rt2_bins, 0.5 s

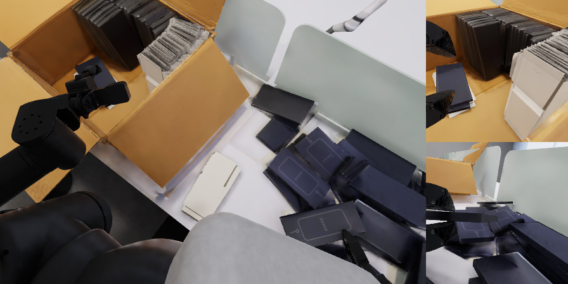R 346 -248 132, 62 71 -34, -7 -38 -92, 15. L 285 596 230, 57 46 -68, -44 -53 -73, 52. Camera 132 63 900, 27 20 -94, 59 -81 0

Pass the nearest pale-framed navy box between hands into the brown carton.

0 151 218 184 166 156 168 255 117 35 173 155 87 54 116
